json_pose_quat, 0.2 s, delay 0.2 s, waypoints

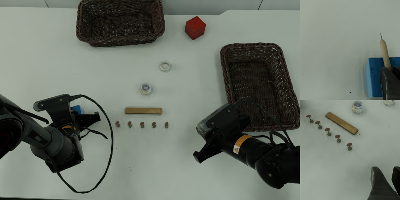R 239 -113 112, 57 45 -69, 62 -79 0, 19. L 293 255 64, 68 26 -69, 34 -94 -1, 8. Camera 0 6 751, 45 3 -90, 2 -100 -3
{"right": {"position": [0.239, -0.113, 0.112], "rotation": [0.129, -0.869, -0.299, -0.372], "gripper": 0.019}, "left": {"position": [0.293, 0.255, 0.064], "rotation": [0.073, -0.904, -0.159, -0.389], "gripper": 0.008}}

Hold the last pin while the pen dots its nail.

{"right": {"rotation": [0.127, -0.871, -0.296, -0.371], "gripper": 0.020}, "left": {"position": [0.294, 0.255, 0.060], "rotation": [0.069, -0.905, -0.155, -0.391], "gripper": 0.000}}
